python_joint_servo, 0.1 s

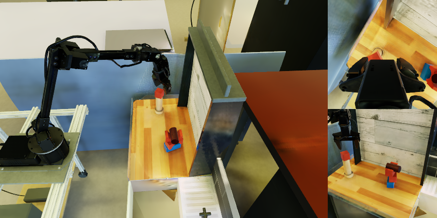R joints 33 27 -10 4 59 -4, 358 239 150, 16 14 -98, 58 -81 -2, 56. Camera 343 -379 666, 2 70 -72, 100 -3 1
arm.servo_j([0.576, 0.475, -0.180, 0.062, 1.026, -0.067])
arm.gripper.move(0.056)

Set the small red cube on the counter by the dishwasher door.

arm.servo_j([0.604, 0.507, -0.231, 0.053, 1.114, -0.192])
